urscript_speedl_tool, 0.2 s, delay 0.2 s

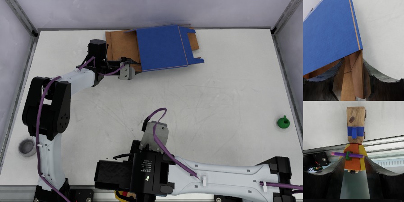R -35 666 105, -4 88 47, 97 15 -20, 36. L -58 794 519, 95 28 16, -4 59 -80, 28. Camera 869, -1 91 42, 100 1 0

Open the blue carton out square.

speedl(in_tool([0.000, 0.000, 0.000, 0.00, 0.00, 0.00]), a=5) # right
rq_move(151) # right
speedl(in_tool([0.001, -0.003, 0.000, 0.00, 0.00, 0.00]), a=5) # left
rq_move(175) # left
